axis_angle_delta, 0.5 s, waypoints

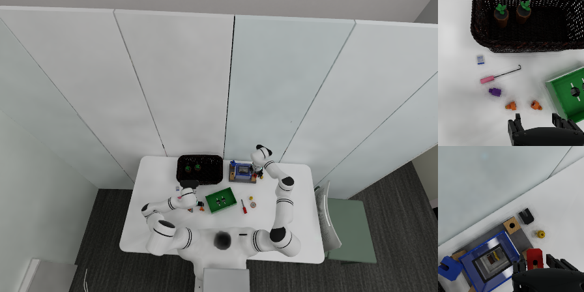R 456 -211 106, 12 -7 -99, -53 -85 0, 39. L 233 154 128, 16 -2 -99, 3 -100 2, 55. Camera -141 22 1462, 50 1 -86, 3 -100 1

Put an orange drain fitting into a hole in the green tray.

right position: -0.3 0.0 3.0; rotation: -0.20 0.94 -0.27 0.5; gripper: 3.9
left position: 0.6 -0.1 -2.2; rotation: -0.42 0.40 0.82 21.5; gripper: 4.1
